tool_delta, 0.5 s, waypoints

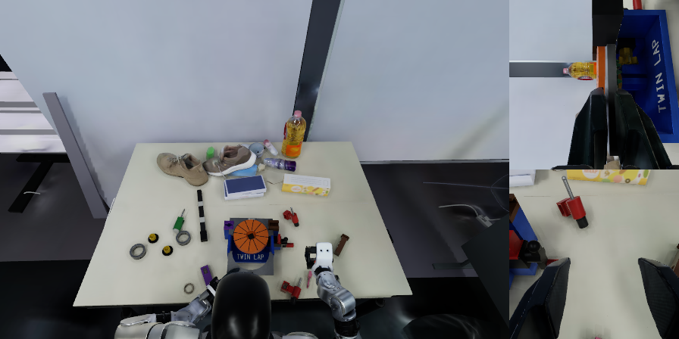R 237 858 385, -2 44 90, 100 0 3, 50. L -30 902 320, 71 0 70, 1 100 -1, 6. Camera 987, 2 75 66, 100 -3 0

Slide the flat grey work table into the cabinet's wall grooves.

R500500500500500500501 L498499503501499500494
